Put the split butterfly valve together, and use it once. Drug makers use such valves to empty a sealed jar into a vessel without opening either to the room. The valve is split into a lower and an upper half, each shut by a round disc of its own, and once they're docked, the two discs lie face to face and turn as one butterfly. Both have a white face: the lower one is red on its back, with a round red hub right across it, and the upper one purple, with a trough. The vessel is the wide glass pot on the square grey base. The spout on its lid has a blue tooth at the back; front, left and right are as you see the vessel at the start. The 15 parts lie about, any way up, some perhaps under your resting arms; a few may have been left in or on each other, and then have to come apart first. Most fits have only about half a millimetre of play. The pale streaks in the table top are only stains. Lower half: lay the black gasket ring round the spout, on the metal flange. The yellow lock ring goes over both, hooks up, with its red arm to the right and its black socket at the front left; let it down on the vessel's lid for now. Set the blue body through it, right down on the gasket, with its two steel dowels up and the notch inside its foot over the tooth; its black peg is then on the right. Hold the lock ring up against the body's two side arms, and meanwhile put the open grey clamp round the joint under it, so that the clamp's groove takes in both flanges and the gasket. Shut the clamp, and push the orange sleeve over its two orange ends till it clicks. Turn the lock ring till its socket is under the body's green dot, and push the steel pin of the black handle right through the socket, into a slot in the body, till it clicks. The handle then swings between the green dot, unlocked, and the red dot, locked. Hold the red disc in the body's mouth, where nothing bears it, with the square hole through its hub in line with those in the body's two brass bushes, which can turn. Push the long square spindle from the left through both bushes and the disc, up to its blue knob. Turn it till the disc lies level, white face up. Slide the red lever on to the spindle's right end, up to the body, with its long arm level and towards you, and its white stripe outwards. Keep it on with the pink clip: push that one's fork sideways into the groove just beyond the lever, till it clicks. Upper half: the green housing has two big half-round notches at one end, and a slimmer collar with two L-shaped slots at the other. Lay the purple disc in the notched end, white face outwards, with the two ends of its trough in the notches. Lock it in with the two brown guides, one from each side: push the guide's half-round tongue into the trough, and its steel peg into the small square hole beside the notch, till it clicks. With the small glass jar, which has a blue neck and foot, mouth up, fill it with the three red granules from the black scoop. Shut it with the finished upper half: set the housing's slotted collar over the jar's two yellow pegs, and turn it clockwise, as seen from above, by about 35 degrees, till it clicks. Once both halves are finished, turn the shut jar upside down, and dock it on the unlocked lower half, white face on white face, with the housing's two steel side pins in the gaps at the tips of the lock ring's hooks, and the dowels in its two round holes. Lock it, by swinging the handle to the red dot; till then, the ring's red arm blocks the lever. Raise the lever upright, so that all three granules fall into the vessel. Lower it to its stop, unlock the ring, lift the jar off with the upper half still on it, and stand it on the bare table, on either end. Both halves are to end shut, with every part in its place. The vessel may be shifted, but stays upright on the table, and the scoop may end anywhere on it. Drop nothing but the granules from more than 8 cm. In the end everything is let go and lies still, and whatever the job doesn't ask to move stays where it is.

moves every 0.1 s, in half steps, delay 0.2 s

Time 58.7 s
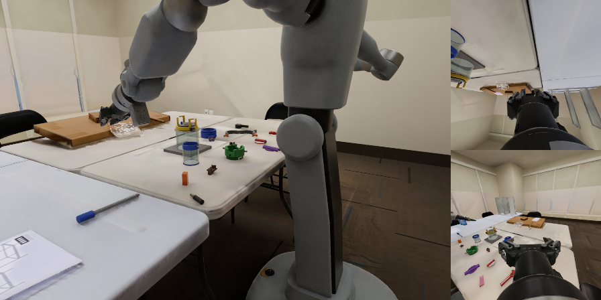C517 R578512654404528502503503600102e670503567 L403547482440550562428500431030e495462371

L499500496e505504497
L497496485498500502500e518516489
L490492476496498501500e534532480
L492492478e543550480
L496494489e544564484
L501500504e538574491
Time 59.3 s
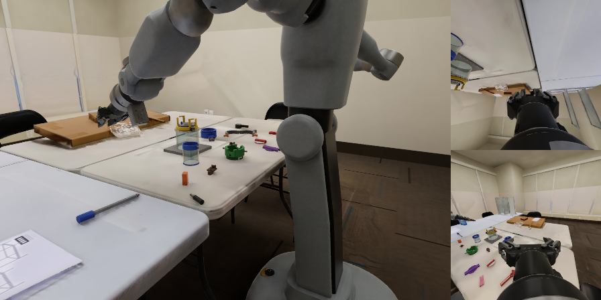C517 R578512654404528502503503600102e670503567 L402547479440551561428498430030e499466369

L504500519e528574501
L506498530504502499500e519562506
L505496525e509540506
L502496513e504516503
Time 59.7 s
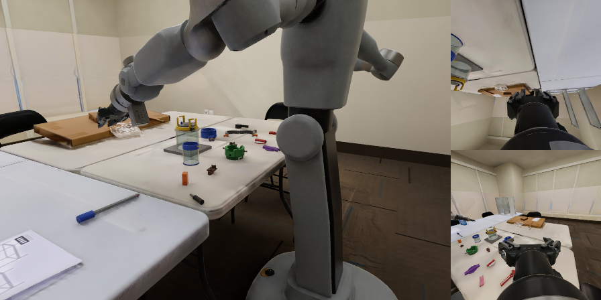C517 R578512654404528502503503600102e670503567 L402547480440551561429499430030e506479367

L499498504
hold
hold
hold
